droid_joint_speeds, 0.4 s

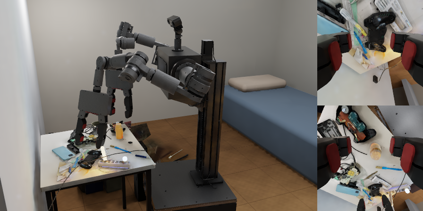R joints 18 83 5 -95 -73 -91 38, 416 -131 143, 2 8 -100, -79 61 3, 106. L joints -27 112 40 -47 -127 79 64, 606 152 96, 20 19 -96, -84 54 -7, 106. Torso joints 488. Base. Camera 521 1690 861, -18 -92 -34, -98 19 0

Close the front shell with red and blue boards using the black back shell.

[0.00, -0.03, 0.00, -0.01, 0.00, 0.00, -0.02, 0.00, 0.10, 0.02, -0.07, 0.05, 0.16, 0.04, -0.06, 0.00, 0.000, 0.000, 0.000, 0.000]
